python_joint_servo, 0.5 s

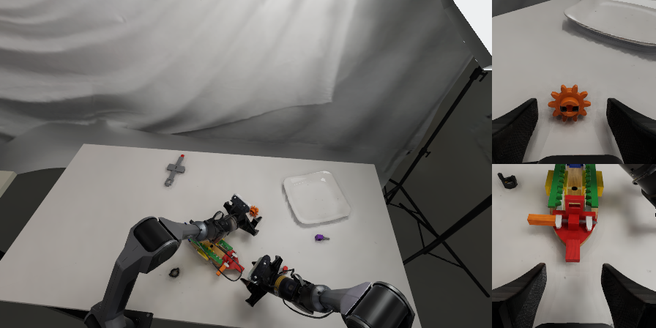R joints 45 92 -16 -19 -32 6, 193 -51 55, 40 65 -65, 86 -52 1, 56. L joints -38 129 -66 6 -25 -5, 423 -41 30, 64 -55 -53, -65 -76 0, 72. Camera -70 -37 919, 64 3 -77, 9 -100 3
right.servo_j([0.789, 1.606, -0.276, -0.334, -0.550, 0.112])
right.gripper.move(0.056)
left.servo_j([-0.659, 2.246, -1.148, 0.108, -0.435, -0.085])
left.gripper.move(0.072)

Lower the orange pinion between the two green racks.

right.gripper.move(0.058)
left.servo_j([-0.657, 2.284, -1.200, 0.116, -0.416, -0.090])
left.gripper.move(0.071)
